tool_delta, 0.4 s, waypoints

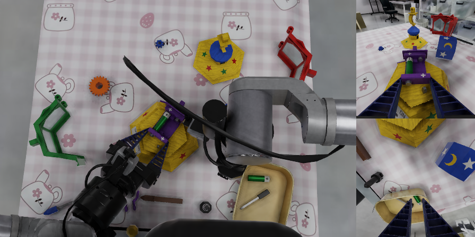R 127 863 100, 1 100 -7, 48 5 88, 21. L -49 904 151, 58 28 76, 79 0 -61, 52. Camera 968, 0 98 21, 100 0 0

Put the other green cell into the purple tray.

R439500546494503452501 L500500500500500500460
